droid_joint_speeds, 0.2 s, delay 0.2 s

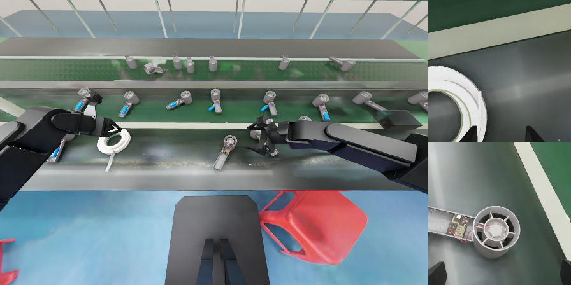R joints -38 56 68 -114 -43 16 25, 456 -115 118, 32 72 -61, 95 -28 17, 79. L joints 1 -59 -6 104 60 2 -65, 498 410 119, 45 -13 -88, -23 -97 2, 32. Torso joints 87. Base. Camera 217 21 511, 48 -1 -88, -1 -100 1

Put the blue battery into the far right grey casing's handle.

[-0.21, 0.00, -0.02, -0.03, -0.09, 0.48, 0.69, 0.20, 0.24, 0.24, -0.33, 0.26, -0.15, -0.16, -0.06, 0.66, 0.000, 0.000, 0.000, 0.00]
